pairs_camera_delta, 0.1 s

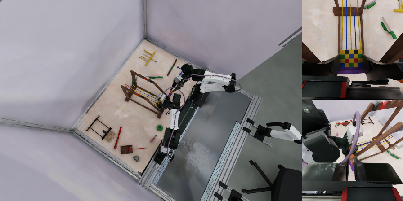R 160 -75 1123, -73 68 6, -66 -72 20, 13. L 70 18 1227, -73 -28 62, 50 -83 22, 72. Camera 1298, 1 -28 -96

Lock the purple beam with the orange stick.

R: position x=+2 y=+2 z=+8 rotation rx=-1.8 ry=-1.7 rz=+0.9 grip=-13 | L: position x=+0 y=+0 z=+0 grip=-41
